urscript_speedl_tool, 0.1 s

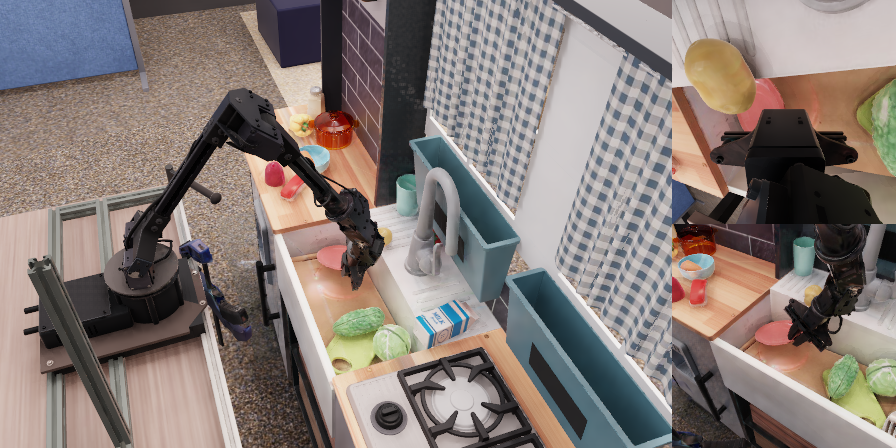R 21 773 727, -14 91 40, 11 41 -90, 6. Camera 742, 0 68 74, 100 0 0

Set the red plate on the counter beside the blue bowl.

speedl(in_tool([0.005, 0.002, 0.000, 0.00, 0.00, 0.00]), a=5)
rq_move(255)
